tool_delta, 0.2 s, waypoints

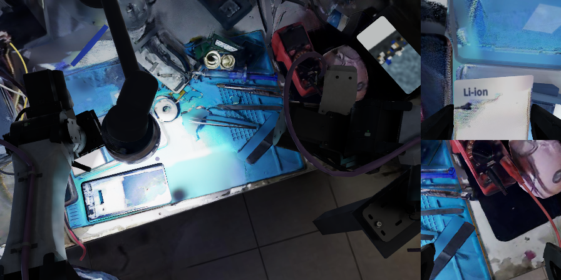R 191 761 227, 1 86 51, 100 3 -7, 89. L -249 829 198, -11 97 21, 90 1 44, 60. Camera 875, 0 97 23, 100 0 0

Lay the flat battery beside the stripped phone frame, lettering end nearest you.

R500500500500500500501 L507500479499503500493
